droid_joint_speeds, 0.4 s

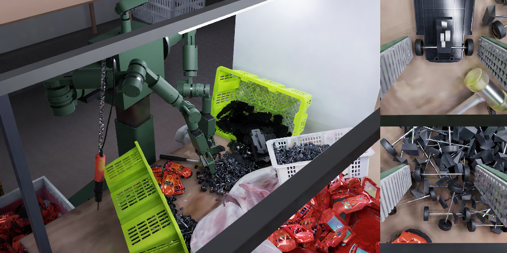R joints 8 115 110 59 -37 24 -4, 447 -7 35, 27 17 -95, 85 -50 15, 68. L joints -108 -113 146 -91 -3 119 -125, 356 106 18, 0 0 -100, 90 -43 0, 69. Camera 1213 -1298 1292, -46 68 -56, 83 56 0

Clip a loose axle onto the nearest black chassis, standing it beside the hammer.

[-0.04, 0.00, 0.01, -0.03, -0.04, 0.01, 0.02, 0.20, 0.02, 0.01, 0.01, 0.00, 0.01, -0.02, 0.00, 0.19]
